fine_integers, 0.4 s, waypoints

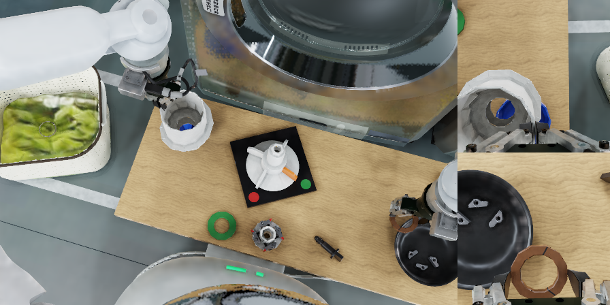R 398 -313 227, 0 0 -100, 0 100 0, 62. L 457 260 373, 0 1 -100, 3 100 1, 3. Camera 105 22 1264, 31 8 -95, 26 -97 0
39835,-31330,22673,54,31368,14,6174,45729,25973,37280,461,31387,101,308

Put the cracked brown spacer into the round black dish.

38258,-37529,20131,171,31399,25,5284,45735,25988,37257,470,31391,102,0
